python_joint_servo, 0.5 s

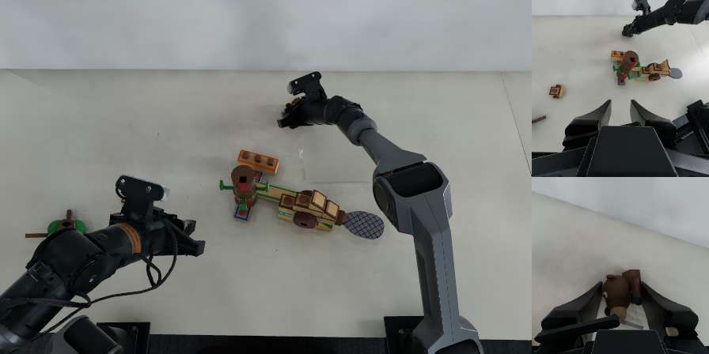R joints 18 141 -105 38 22 -39, 566 -67 29, 53 39 -75, 48 -87 -11, 55. L joints -36 53 -42 -2 48 -17, 195 151 232, 47 -35 -81, -34 -92 20, 29. Camera 2 2 849, 42 1 -91, 1 -100 0
right.servo_j([0.311, 2.462, -1.826, 0.659, 0.387, -0.688])
right.gripper.move(0.055)
left.servo_j([-0.633, 0.920, -0.738, -0.035, 0.833, -0.303])
left.gripper.move(0.029)

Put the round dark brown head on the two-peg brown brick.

right.servo_j([0.297, 2.398, -1.847, 0.554, 0.444, -0.580])
right.gripper.move(0.014)
left.gripper.move(0.055)
